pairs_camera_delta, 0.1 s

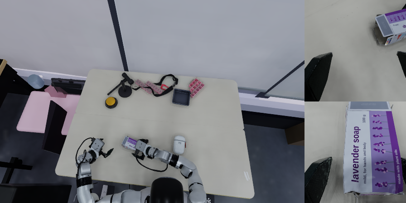R -97 277 1075, -74 -3 67, 39 -83 40, 81. L -258 245 1008, 49 -27 83, 77 57 -28, 81. Camera 1116, 0 -42 -91

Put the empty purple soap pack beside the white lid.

R: position x=+18 y=-1 z=-20 rotation rx=+0.2 ry=+0.0 rz=+0.0 grip=+1 | L: position x=+0 y=+0 z=+0 grip=+1
